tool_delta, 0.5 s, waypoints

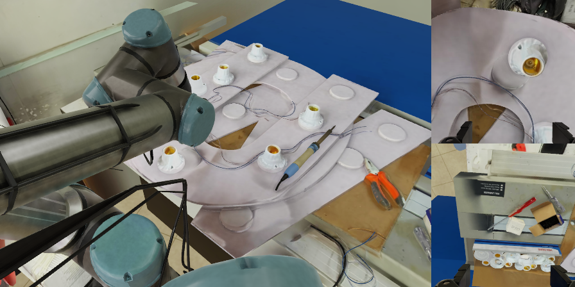R 567 293 174, 33 87 37, -78 3 63, 88. L -72 541 647, 15 93 34, -90 -1 43, 88. Camera 768, 0 70 72, 100 0 0

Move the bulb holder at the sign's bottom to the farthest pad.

L563538546497504492500
